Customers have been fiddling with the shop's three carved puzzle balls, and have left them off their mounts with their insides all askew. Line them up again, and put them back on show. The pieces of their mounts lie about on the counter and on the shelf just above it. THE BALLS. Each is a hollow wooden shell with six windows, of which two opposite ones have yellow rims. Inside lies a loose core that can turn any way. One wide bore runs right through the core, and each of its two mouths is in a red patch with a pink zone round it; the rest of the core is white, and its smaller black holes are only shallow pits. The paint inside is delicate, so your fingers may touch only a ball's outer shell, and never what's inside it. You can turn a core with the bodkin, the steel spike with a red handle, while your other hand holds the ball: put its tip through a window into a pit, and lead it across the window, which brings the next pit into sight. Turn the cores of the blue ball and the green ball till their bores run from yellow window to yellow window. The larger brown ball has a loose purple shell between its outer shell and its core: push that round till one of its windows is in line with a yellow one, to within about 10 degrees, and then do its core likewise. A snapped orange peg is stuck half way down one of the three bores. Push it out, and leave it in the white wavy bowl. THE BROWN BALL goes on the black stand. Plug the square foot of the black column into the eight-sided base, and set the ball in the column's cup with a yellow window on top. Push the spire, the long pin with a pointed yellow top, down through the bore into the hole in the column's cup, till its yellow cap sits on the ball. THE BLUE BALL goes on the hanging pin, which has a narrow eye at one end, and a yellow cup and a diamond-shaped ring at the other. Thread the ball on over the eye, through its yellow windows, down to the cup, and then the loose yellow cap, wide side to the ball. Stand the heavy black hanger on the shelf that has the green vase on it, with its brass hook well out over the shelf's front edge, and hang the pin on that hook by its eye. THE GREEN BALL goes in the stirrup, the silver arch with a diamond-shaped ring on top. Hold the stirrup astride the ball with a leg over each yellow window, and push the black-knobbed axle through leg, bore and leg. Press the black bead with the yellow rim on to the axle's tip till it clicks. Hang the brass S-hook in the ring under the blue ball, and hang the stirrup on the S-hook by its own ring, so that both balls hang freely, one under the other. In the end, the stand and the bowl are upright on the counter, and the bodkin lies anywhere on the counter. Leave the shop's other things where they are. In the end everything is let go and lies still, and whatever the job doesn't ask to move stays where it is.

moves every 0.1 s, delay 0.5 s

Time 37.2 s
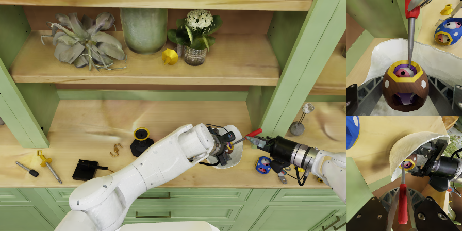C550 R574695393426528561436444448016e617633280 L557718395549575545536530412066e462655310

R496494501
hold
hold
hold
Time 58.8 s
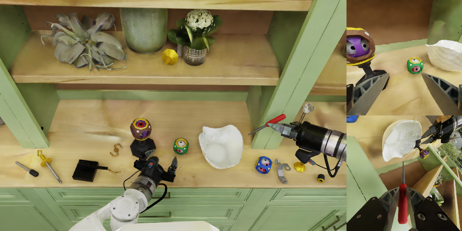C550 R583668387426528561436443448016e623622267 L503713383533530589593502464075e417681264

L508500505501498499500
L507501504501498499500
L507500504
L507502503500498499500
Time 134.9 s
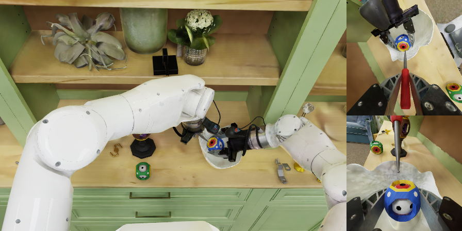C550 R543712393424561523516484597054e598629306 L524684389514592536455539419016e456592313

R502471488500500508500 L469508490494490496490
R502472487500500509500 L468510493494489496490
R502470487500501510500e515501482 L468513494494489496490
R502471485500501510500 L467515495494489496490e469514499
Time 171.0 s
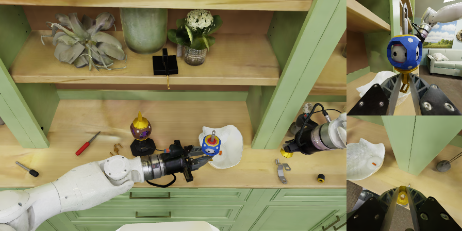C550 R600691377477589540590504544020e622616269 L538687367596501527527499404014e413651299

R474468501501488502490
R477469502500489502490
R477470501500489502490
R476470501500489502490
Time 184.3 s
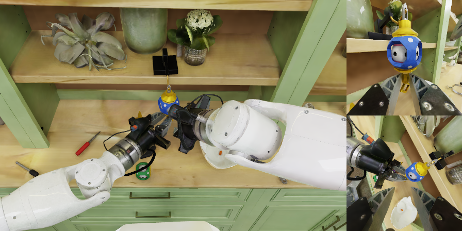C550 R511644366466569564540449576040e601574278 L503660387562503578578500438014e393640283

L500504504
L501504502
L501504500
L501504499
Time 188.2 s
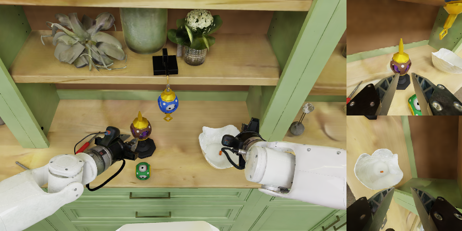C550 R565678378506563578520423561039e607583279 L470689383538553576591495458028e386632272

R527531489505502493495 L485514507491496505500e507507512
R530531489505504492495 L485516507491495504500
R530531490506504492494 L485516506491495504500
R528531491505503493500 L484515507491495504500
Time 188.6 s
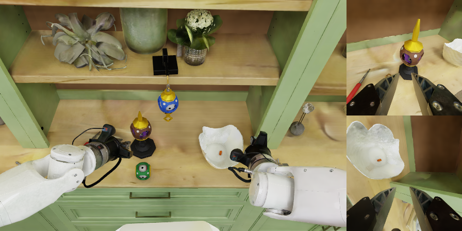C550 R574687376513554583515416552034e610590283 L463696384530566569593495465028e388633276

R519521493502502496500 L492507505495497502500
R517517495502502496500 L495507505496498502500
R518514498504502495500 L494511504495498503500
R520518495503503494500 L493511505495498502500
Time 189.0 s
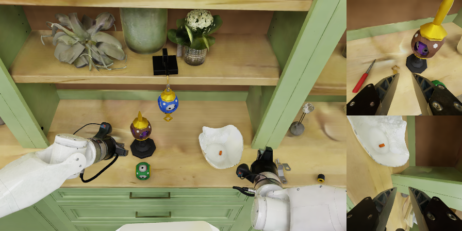C550 R584697373520543588507410542028e610600288 L456704385520577560596497471028e390634281

R513512497502502496500 L497505503
R511509498 L498504504499499500500
R512507500501501498500 L499505503498499501500
R513507499501501497500 L499506503e504494507
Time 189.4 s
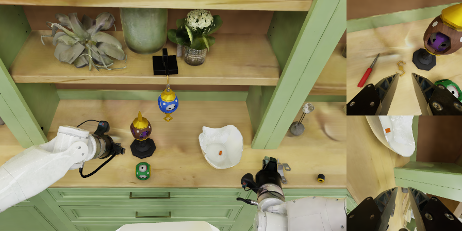C550 R591704371524537590502407537026e611609291 L452709387514583554597499475028e393635285

R511506499e504510495 L500504503e503493506
R509504500501501498500e506510493 L498503503499499500500
R512504500501502498500 L499503503
R510505500 L500503503499499501500
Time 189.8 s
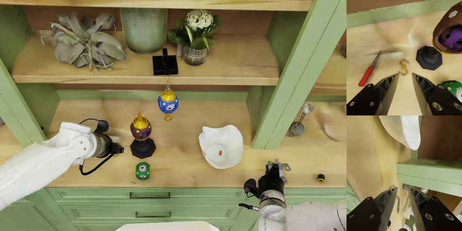C550 R594708370527534590500406535026e611614293 L450711387512585551597500477028e394635287

R510504500501501499500 L500503502
R508503500 L501502502
R506501501e503506495 Le501494503
R504500501e503505495 Le501494503
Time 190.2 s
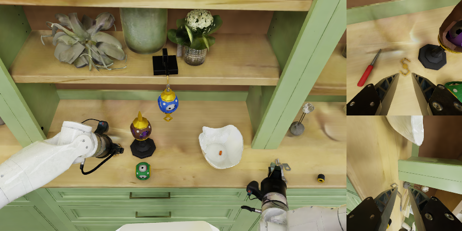C550 R597710370528532590498406534026e612617292 L449713388512586550598500478028e395634289

R506500500 L501498501
R505500500 L501498501
R505500501 L501499501
R504500500
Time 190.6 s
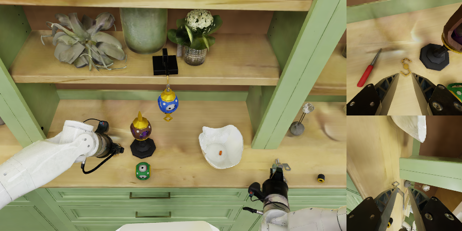C550 R598711370528532591498406534026e612618291 L449715389510586549598501479028e396634290

R502500500
hold
hold
hold
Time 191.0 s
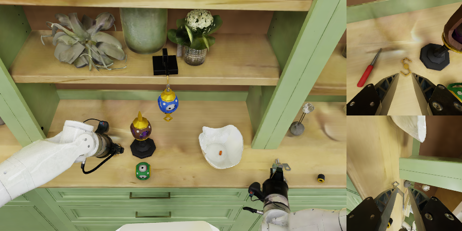C550 R599711370528531591498406533026e612619290 L449714389510586549598501478028e396633290

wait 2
R507501503501501499500 L502509504499500500500
R513502505 L503517508
R509501504 L502515506
R507500503 L501514504
R508499503 L501513506
R509499503e505501491 L502514505
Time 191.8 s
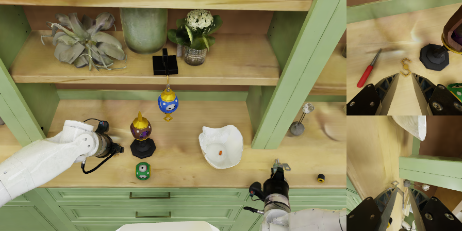C550 R601711370530531590497406533026e613619290 L449715390511586549598500479028e396633291

R506499502e505502491 L501509503
R505499501 L501507502
R504499501 L500507503
R504499502 L500508502e503497504
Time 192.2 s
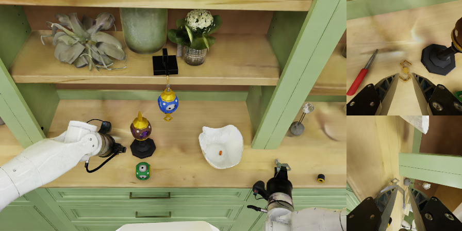C550 R604712372530531590497406533026e613619290 L450721393511586549598500479028e399635293

R504499502 L500507502e503497504
R504499502 L500506503
R504499501 L501506504
R503499501500500500474 L500504502500501500480
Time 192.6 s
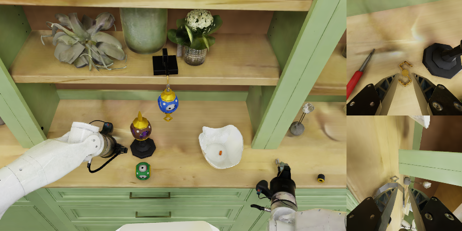C550 R606712372530531590497406533026e614619288 L451724394511587549598500479028e401636295

R501499501500500500474 L499503499500501500480
R500499501501500500488 L498501499500500500490
L498501499500500500492
L499501499500500500492
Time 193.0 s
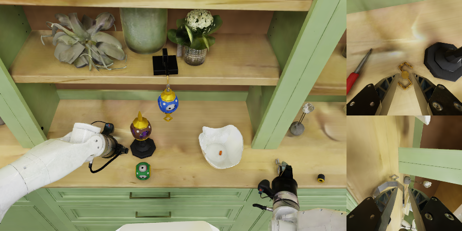C550 R608712372530531590497406533026e614619287 L451726396511586549598500479028e402636296

L499501499500500501492
hold
hold
hold
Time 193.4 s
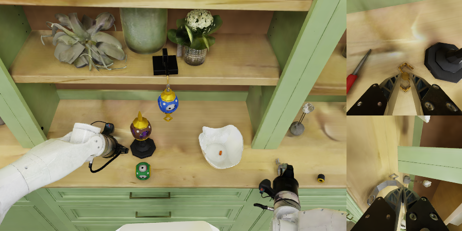C550 R609712373530530591497405532003e615619287 L451726396512586549598499478017e402636297

hold
R499489500500500501498 L500491499
R499478499500501502498 L500481499
R497480499504504508498 L506474498500501499490
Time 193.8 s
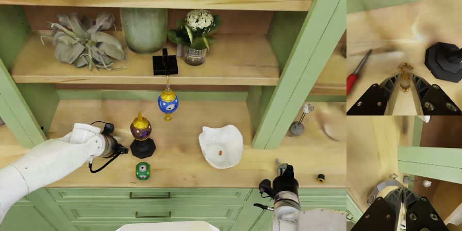C550 R609712373530530591497405532003e615618286 L451726396511586549598500478017e402636296

R495490499507506514498 L511472496501502499490
R495499497507507516498 L516475491501504500490
R495502496507508516498 L518477487501505501490
R494502497507507516498 L520479485501505500490
R493503497507507516498 L521480484501505500490
R495504496507508516498 L520482484501505501490
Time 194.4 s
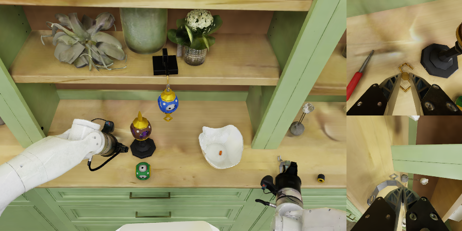C550 R609706372532530590509405529003e617617282 L453719393512587547597500476017e400633296

R493504496506507515498e502511495 L522483485501506500490e499488501
R494504497506506515498e502511494 L523486485501506500490e500487502
R496504496507507516498 L522488485501506500490
R496504496507508516498 L525491484501508500490
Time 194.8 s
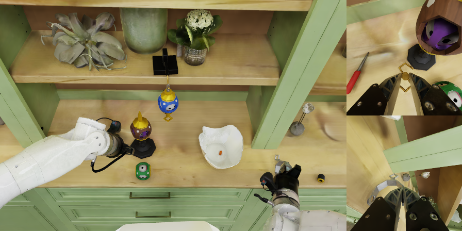C550 R608708371535529589534407517003e618620281 L461712386514587547595501469017e399631295

R495504497507508515498 L525492484501508500490
R494503498507507515498 L526495484500509499490
R495504497506507515498e501509495 L526496485500509499490
R497504497506507515498e502509494 L525498486500510499490e504493505
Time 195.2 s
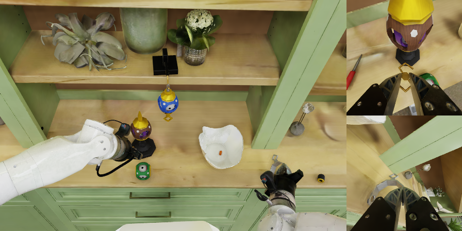C550 R607710370538530588556417504003e618624281 L470708379518587546592502461017e399628295

R497505496507508516498 L526500484500511498490e504492505
R496504496507508516498 L525503487501510499490
R495504497507507516498 L527505488501511499490
R495504497507507515498 L530507491500511498490
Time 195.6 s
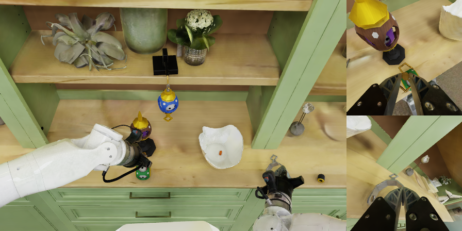C550 R605711369541531586572432490003e617626281 L480706372524587543587501450017e400627296

R494505497506507515498 L528510493500510499490
R495505497506507516498e501507495 L528512498501510500490
R495504497507507516498e502507493 L529514500501510499490e520498516
R497506495507508515498 L528516504501509499490e522498517
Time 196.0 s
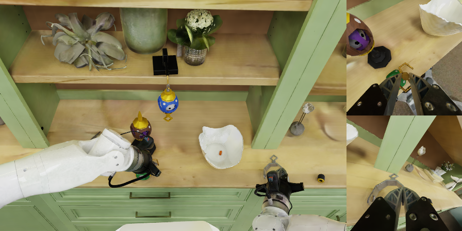C550 R605714367543532584584453475003e617629280 L491707367532586539578500437017e402626298

R496507496506507514498 L523516506502508501490
R497504498503504509498 L516509505501504500490
R498505499503503507498 L513510502500503500490
R499506499504504508498 L512511504501503500490
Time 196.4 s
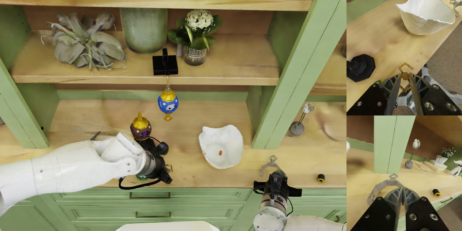C550 R603716366544535583589476462003e617631280 L504713365539586534567498426017e408628303

R500508498503504507498 L511511502501504500490
R501505499502503505498 L507508502
R500506500 L504507503
R501506501e500508497 L502507502
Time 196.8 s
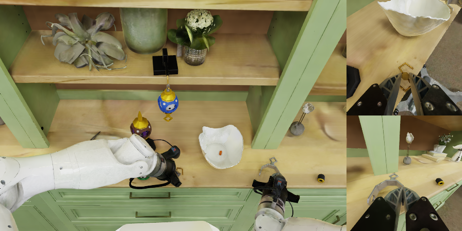C550 R602718365545537582589493455003e617633280 L511718366541585531561500421017e414628308

R501506501e500509495 L501507501
R503506499 L501506502e503498502
R503505499 L501505502e503498502
R501505501 L500504502
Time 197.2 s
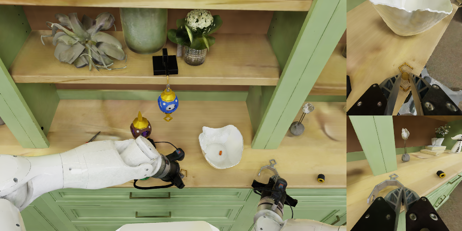C550 R601721365545538581587501451003e617634280 L514722367543585530558500419017e417630309

R500504501 L501504502
R501502501500500499518 L501503502500500500514
R501500500500500499518 L500500502500500500510
R502499500500500499513 L500499502500500500506
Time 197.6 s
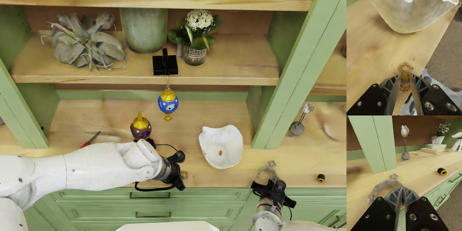C550 R601724364545539581587501451003e616637280 L514725366542585530558500419017e418631310

L500499501
L500499502
L500499502
L500499502
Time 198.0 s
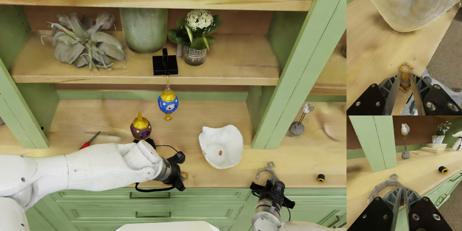C550 R601725365545538581587501451018e616637280 L514726367543585530558500419027e419631310

hold
hold
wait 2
R499487500497499500500 L496492497
R498475501493498499500 L492484495
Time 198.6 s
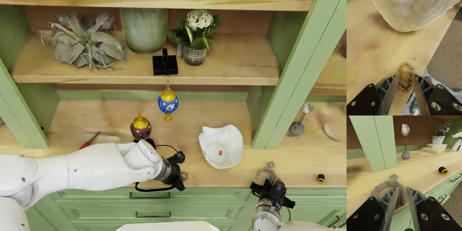C550 R601725365545538581587501451020e616637279 L514726367543585530558500419026e418630310

R494473510489495499500 L486481495501497500500
R493478518486492498500 L484480496502495500500
R496480521486491497500 L481482494501493501500
R496482522486491497500 L479481495501491501500
R497484521486490497506 L478482496501489501505
R499484522487489497506 L476483496502488501505
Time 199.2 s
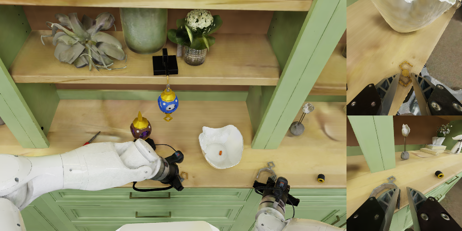C550 R602720365544546577589492455020e619632276 L511722366542585531559501419026e415629308

R503486518488489496506 L476484495502488501500
R502487516488489496500 L476485495501488501500
R501489512488489496505 L476487497502488501500
R500489512489487495500 L475489497502488501500
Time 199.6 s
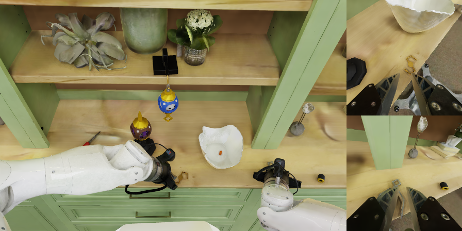C550 R600716371536562570593477472023e621626273 L502715363535586538569503428028e408626304

R499491510489486495505 L474491496501488501500
R499491508490487495500 L474491498502487501500
R499491507490486495500 L474493498502487500506
R498493506490485495500 L474495497502488500506
